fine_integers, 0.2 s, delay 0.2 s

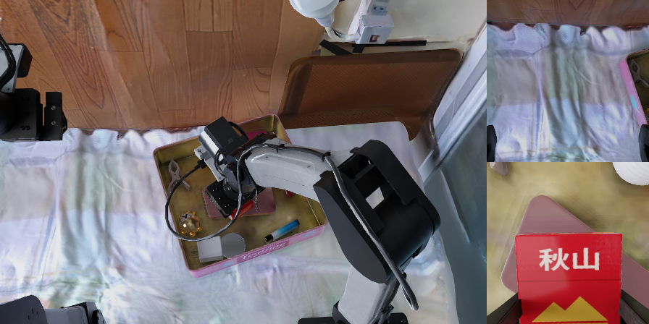R 280 -18 44, 22 17 -96, 60 -80 0, 55. L 275 278 325, 48 2 -88, 1 -100 -2, 98. Camera -116 -23 823, 53 -3 -85, -5 -100 0
27997,-1809,4355,-28728,-9487,-4053,5489,27487,27836,32489,-30210,7,-7647,9820

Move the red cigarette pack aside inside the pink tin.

28699,-1298,7045,-28453,-9400,-4809,5404,27492,27836,32501,-30208,7,-7654,9820
